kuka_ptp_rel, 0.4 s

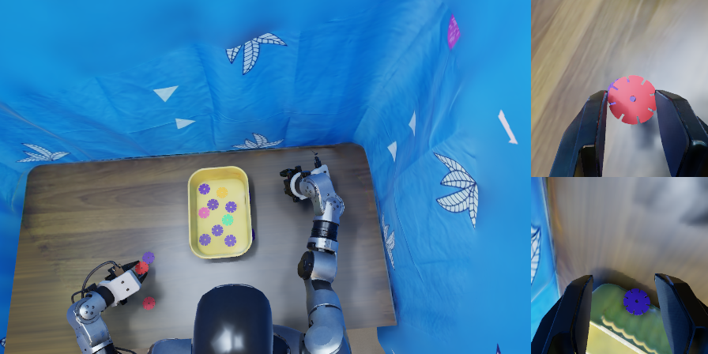R joints -69 -8 -37 48 94 36 -71, 405 -91 70, 37 40 -84, -86 -20 -47, 38. L joints 13 39 39 -4 0 -12 -76, 191 281 66, 58 -48 -66, -80 -48 -35, 30. Camera 75 -44 1091, 32 0 -95, -4 -100 -1

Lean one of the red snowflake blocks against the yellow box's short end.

L: PTP_REL {A1 4.65, A2 -0.99, A3 -4.84, A4 -15.90, A5 14.62, A6 -18.42, A7 7.29}
L: GRIP(25.5)
